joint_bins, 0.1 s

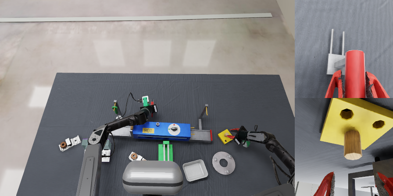R joints 17 106 -94 -153 41 -58, 446 -490 78, 37 44 -82, -77 64 -1, 42. L joints -21 172 -108 -122 -49 89, 640 -11 80, 65 -31 -69, -3 -92 39, 19. Camera 62 -3 1261, 48 2 -88, -1 -100 -2

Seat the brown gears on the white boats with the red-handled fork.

128 128 128 128 128 128 120 128 128 128 128 128 128 0
